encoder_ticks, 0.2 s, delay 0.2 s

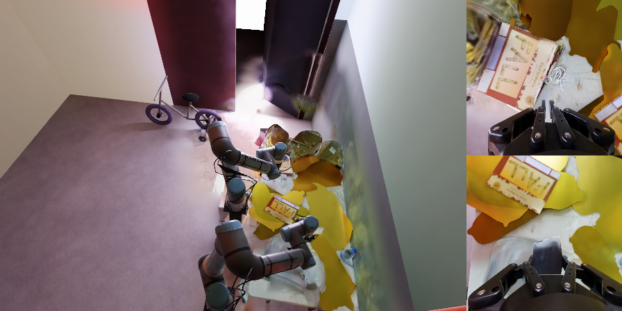R joints 118 -73 107 -124 -90 113, 421 68 93, 1 0 -100, 100 10 0, 66. L joints 113 -99 141 -130 -89 174, 239 560 61, -3 0 -100, 48 -88 -2, 12. Camera 102 -463 1626, -9 58 -81, 99 16 0
3392,1214,3265,638,1023,3331,66,3330,920,3652,569,1036,4030,12

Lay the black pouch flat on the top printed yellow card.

3594,1330,3099,691,1023,3533,26,3258,864,3714,560,1030,4011,20
